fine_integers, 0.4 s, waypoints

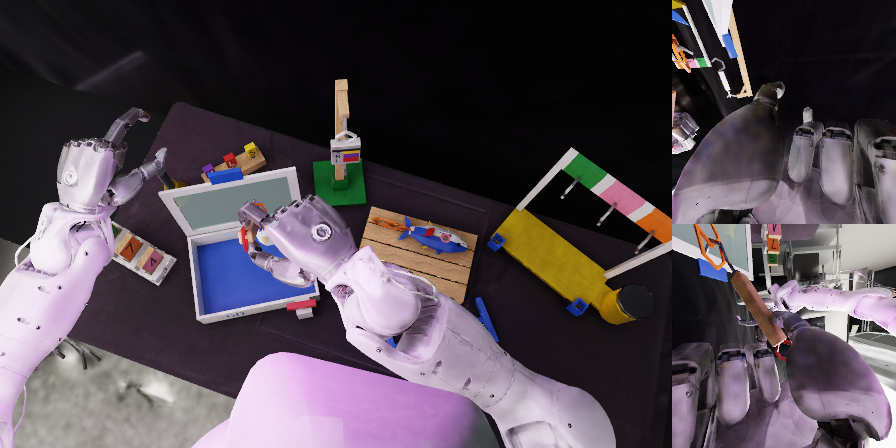R 360 210 362, 9 76 -65, -77 -36 -53, 17, tips -48 -81 193, -45 -107 194, -27 -77 97, -7 -80 91, 11 -88 81. L 484 431 311, 87 -35 -34, 48 49 73, 49, tips -53 66 196, -52 124 196, -27 77 97, -6 80 92, 12 87 83. Camera 179 28 1032, 32 10 -94, 28 -96 0
35952,20954,36160,-20601,10187,3567,1717,-4758,-8069,19339,-4548,-10681,19419,-2706,-7727,9652,-665,-8000,9107,1104,-8796,8095,48408,43070,31099,11402,15578,3350,4889,-5315,6627,19576,-5195,12421,19626,-2725,7715,9709,-643,8021,9216,1197,8730,8313

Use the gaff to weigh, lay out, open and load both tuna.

41485,10853,36348,-20443,10739,3482,0,-4758,-8044,19352,-4542,-10665,19413,-2706,-7727,9651,-665,-8001,9107,1103,-8797,8094,48408,43071,31095,11397,15580,3359,5016,-5318,6644,19576,-5178,12380,19620,-2725,7715,9709,-643,8021,9216,1197,8730,8313
